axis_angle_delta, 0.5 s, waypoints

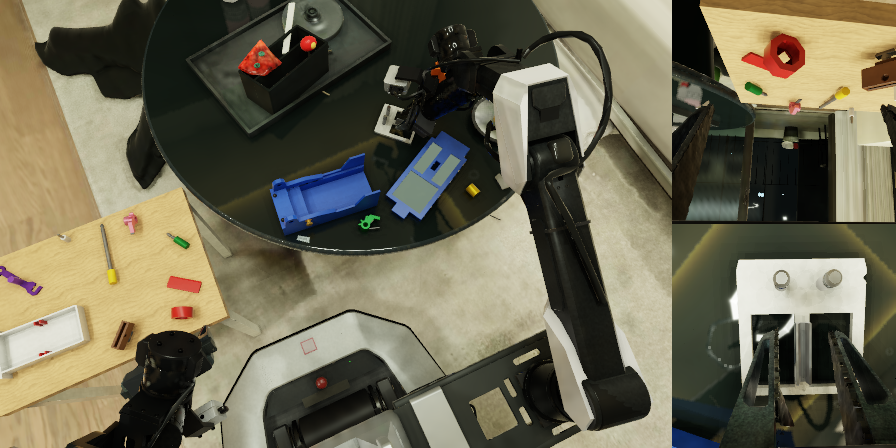R 554 -356 19, 35 36 -86, 72 -69 0, 27. L 290 182 88, 62 4 -78, -12 99 -5, 98. Camera 157 -33 742, 31 -13 -94, -39 -92 0

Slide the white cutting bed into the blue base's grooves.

right position: 0.1 0.0 0.0; rotation: -0.06 1.00 -0.06 0.5; gripper: 0.0
left position: 0.0 0.0 0.0; rotation: -0.45 0.81 -0.37 0.1; gripper: 10.0
